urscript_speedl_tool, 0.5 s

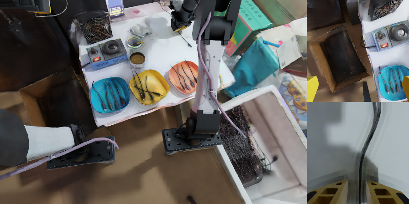R 160 539 638, -12 98 17, 90 4 43, 19. L -281 245 321, -7 88 47, 99 1 14, 94. Camera 552, 7 91 40, 100 -7 0

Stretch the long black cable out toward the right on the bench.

speedl(in_tool([0.000, 0.001, 0.000, -0.01, 0.00, 0.00]), a=5) # right
rq_move(255) # right
speedl(in_tool([0.000, 0.000, 0.000, 0.00, 0.00, 0.00]), a=5) # left
rq_move(0) # left
